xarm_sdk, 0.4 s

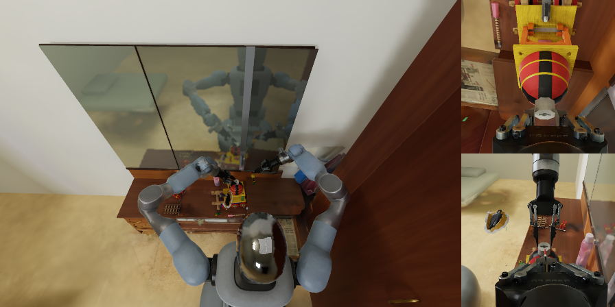R 579 -52 354, -16 82 -54, 98 19 -1, 4. L 560 68 268, 10 -67 -74, 99 15 0, 32. Camera -124 76 1340, 66 2 -75, 3 -100 0
right.set_servo_cartesian([579.3, -52.1, 354.1, -179.4, -57.2, 100.6])
right.set_gripper_position(31)
left.set_servo_cartesian([560.1, 68.2, 267.9, 180.0, 42.6, 98.3])
left.set_gripper_position(263)

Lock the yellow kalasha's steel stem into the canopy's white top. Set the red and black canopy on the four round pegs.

right.set_servo_cartesian([579.3, -52.0, 354.1, -179.4, -57.2, 100.5])
right.set_gripper_position(0)
left.set_servo_cartesian([560.3, 68.1, 258.9, 179.9, 42.7, 98.3])
left.set_gripper_position(0)
